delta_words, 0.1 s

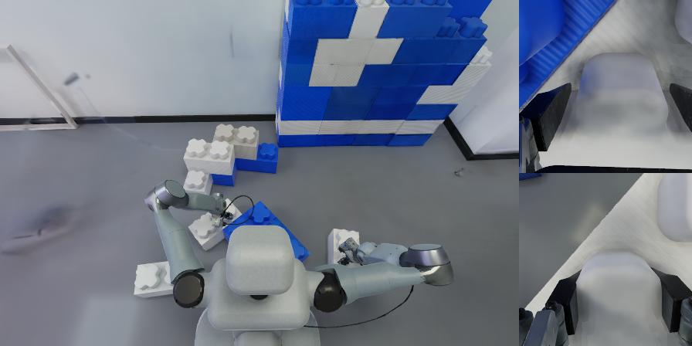R 482 1427 360, -10 98 14, 81 0 59, 52. L -198 1427 604, 2 98 18, -100 0 8, 81. Camera 1595, 1 84 55, 100 -1 0

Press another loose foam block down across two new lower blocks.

R close 41 L up 1 tipaway 0 open 1
